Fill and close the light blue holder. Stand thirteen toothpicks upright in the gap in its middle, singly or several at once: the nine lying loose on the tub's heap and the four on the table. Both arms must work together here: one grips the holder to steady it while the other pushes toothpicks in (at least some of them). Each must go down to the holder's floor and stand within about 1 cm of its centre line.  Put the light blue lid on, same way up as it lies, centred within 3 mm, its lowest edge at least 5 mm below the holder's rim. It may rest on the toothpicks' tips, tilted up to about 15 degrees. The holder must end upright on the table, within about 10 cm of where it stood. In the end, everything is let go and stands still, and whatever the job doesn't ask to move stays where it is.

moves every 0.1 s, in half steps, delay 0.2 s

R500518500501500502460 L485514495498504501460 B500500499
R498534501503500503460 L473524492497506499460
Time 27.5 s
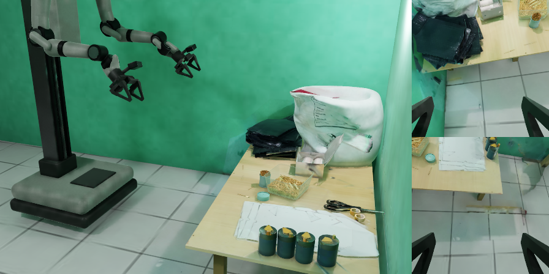C520 R433603635564566460465479409089e328549689 L487603764573567483460521411089e375549800

R499552503504502505460 L455540486496512500460
R508550503506500504466 L445550482496514502466
R510542502506500504482 L449544487496512500482
R511542500503500503495 L451540486496512500495
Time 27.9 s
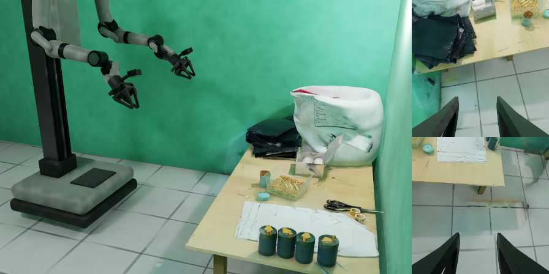C520 R431615636560570462464481408022e332548689 L479611761571566476454518413022e370551802

R511550500503500503500 L450542484496514500500
R506558504506500504500 L447546481496514500500
R509530501 L466532491497508499500
R513526501503500503500 L463538494498508501500
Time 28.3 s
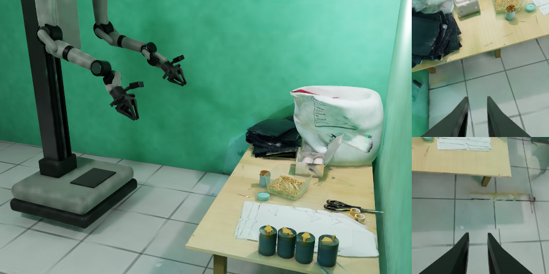C520 R430626636557574464464483408019e339545689 L470617757570564467447515416019e365553805

R514540498505500502500 L455542491498512501500
R512552504506500504500 L442552485496516502500
R518526512 L458542494499510503500
R527526513504498498500 L463542494498508501500
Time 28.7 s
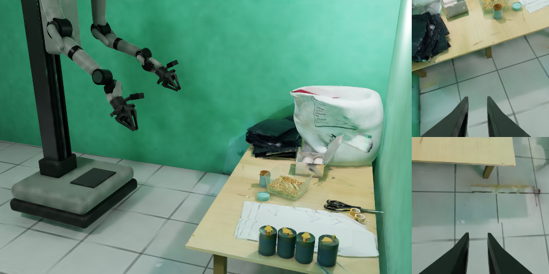C520 R428637635552578465463484408019e350541689 L462625755567563461441512420019e361554806

R520522507 L481520491497506497500
R507542506505498502500e515538515 L470530486495510498500
R502538506e512532514 L475530493498508501500
R503546512506500504500 L463540489496510502500
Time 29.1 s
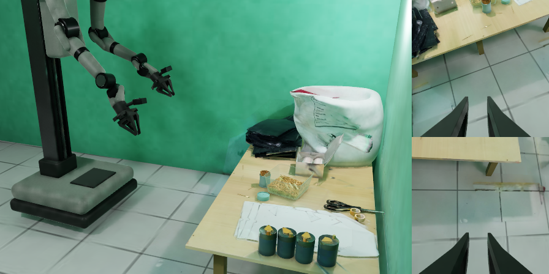C520 R431640636553578467464485408019e356542690 L456630754565563457437512423019e356560809

R513532510 L476526490497506499500
R510520502 L485520495
R505532502503500501500 L472530490498506501500
R505528502 L479520491497506499500
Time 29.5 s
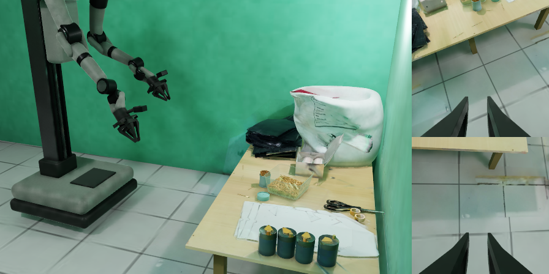C520 R431647637552580468464487408019e357548692 L451635752563562453434511425019e353565813

R502546506506500504500 L466538491496508502500
R505534502 L475530493498506501500
R505542502503500503500 L464538487496510502500
R506532500502500504500 L476526490497508499500
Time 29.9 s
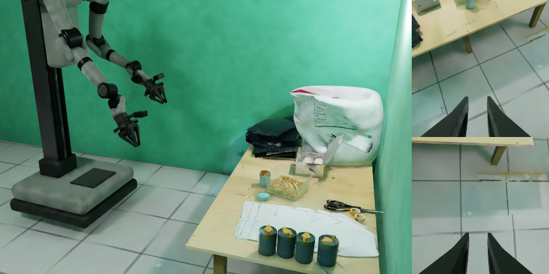C520 R430653638550581470464489407019e358553692 L446639751561561450431510428019e350570815

R506522500 L485522495
R503532503503500503500 L475530491496506500500
R505528502 L478520490496506500500
R502544506506500504500 L460538488496510502500
